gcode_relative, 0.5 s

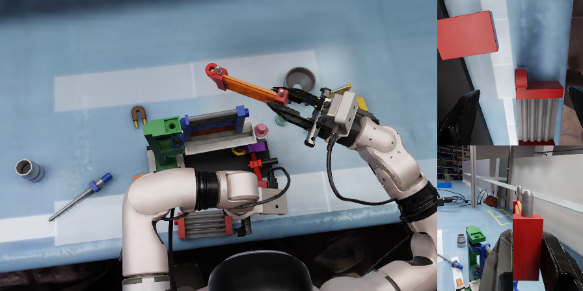R 329 -77 338, 48 87 13, 87 -49 8, 19. L 199 -14 53, -1 0 -100, -100 2 1, 82. Camera 86 37 952, 28 -3 -96, -10 -100 0

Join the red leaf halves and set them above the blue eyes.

T1 G91 G1 X0.0 Y0.0 Z0.0 A0.0 B0.0 C0.0 S0.0
T2 G91 G1 X1.8 Y-0.8 Z-20.1 A0.0 B0.1 C0.2 S29.1
